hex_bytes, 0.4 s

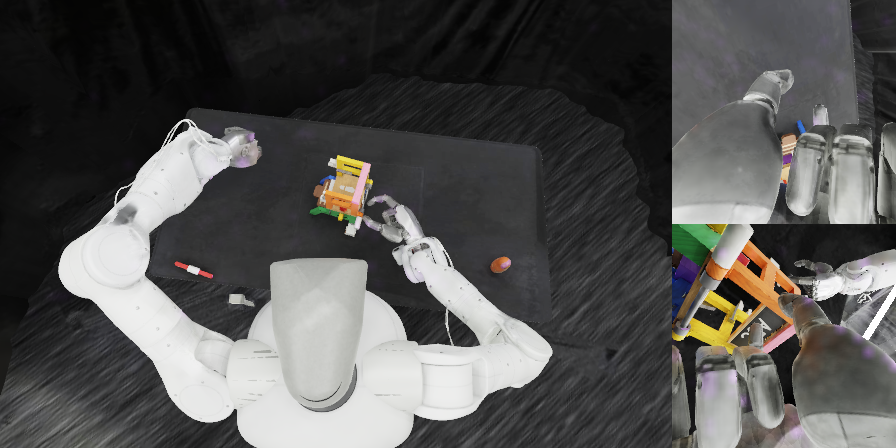R 83 1117 383, -94 18 30, -31 0 -95, 32, tips -46 -75 199, -44 -114 199, -24 -78 98, -3 -82 92, 18 -87 80. L -262 1015 524, -24 78 58, 94 3 35, 39, tips -48 69 198, -46 117 199, -25 75 101, -5 78 96, 15 80 86. Camera 1288, -1 96 30, 100 1 0

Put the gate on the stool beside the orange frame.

800800800800800800A3780080080080080080080080080080080080080080080082B6F484D8667C778E9C5800800800800800800800800800800800800800800800
